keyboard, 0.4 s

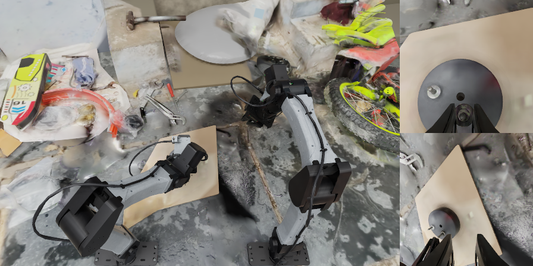R 179 672 522, -38 88 28, 81 46 -37, 21. L -44 811 448, -2 69 72, 100 -1 4, 17. Camera 907, 2 82 57, 100 -3 0

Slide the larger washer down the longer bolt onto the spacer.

L> x4
